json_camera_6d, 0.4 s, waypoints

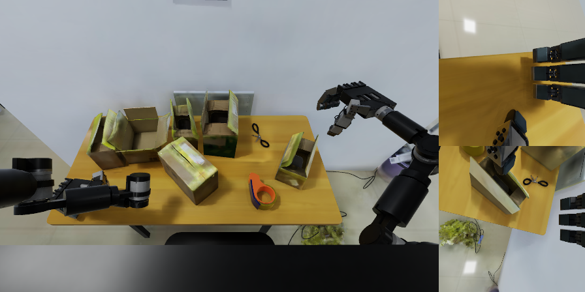R 426 -84 785, -7 71 70, -40 62 -68, 114, tips -111 -40 144, -162 -174 131, -136 -195 131, -109 -214 123. L -524 220 867, 4 64 77, -88 39 -27, 41, tips -111 65 131, -108 112 132, -83 130 132, -61 150 124. Base. Head 0 54. Camera 860, 0 -58 -81
{"right": {"position": [0.426, -0.084, 0.785], "rotation": [0.915, 0.324, -0.239, -0.396, 0.621, -0.677], "gripper": 0.114, "thumb": [-0.111, -0.040, 0.144], "index": [-0.162, -0.174, 0.131], "middle": [-0.136, -0.195, 0.131], "ring": [-0.109, -0.214, 0.123]}, "left": {"position": [-0.524, 0.220, 0.867], "rotation": [0.470, 0.667, -0.578, -0.882, 0.386, -0.272], "gripper": 0.041, "thumb": [-0.111, 0.065, 0.131], "index": [-0.108, 0.112, 0.132], "middle": [-0.083, 0.130, 0.132], "ring": [-0.061, 0.150, 0.124]}, "base": [0.000, 0.000, 0.000], "head": [0.001, 0.947]}

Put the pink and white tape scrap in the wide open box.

{"right": {"position": [0.426, -0.084, 0.785], "rotation": [0.916, 0.323, -0.239, -0.396, 0.620, -0.678], "gripper": 0.114, "thumb": [-0.112, -0.040, 0.144], "index": [-0.162, -0.174, 0.131], "middle": [-0.136, -0.195, 0.131], "ring": [-0.109, -0.214, 0.123]}, "left": {"position": [-0.511, 0.184, 0.897], "rotation": [0.471, 0.664, -0.580, -0.881, 0.383, -0.277], "gripper": 0.040, "thumb": [-0.110, 0.065, 0.132], "index": [-0.108, 0.112, 0.132], "middle": [-0.083, 0.131, 0.132], "ring": [-0.061, 0.149, 0.124]}, "base": [0.000, 0.000, -0.001], "head": [0.000, 0.946]}
